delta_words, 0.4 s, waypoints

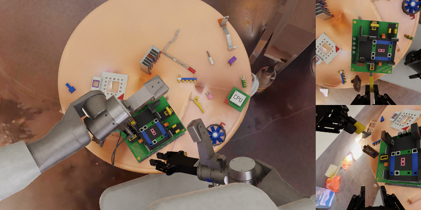R -1 1170 116, -84 50 21, 52 64 56, 30. L -79 1095 201, 13 99 9, 63 -1 -78, 7. Camera 1304, 0 97 23, 100 0 0

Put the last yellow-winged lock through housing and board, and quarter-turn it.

R right 1 down 68 near 13 tipaway 3 ccw 2 tipright 1 close 1 L left 3 down 74 near 13 tipnear 5 cw 6 tipleft 8 close 7
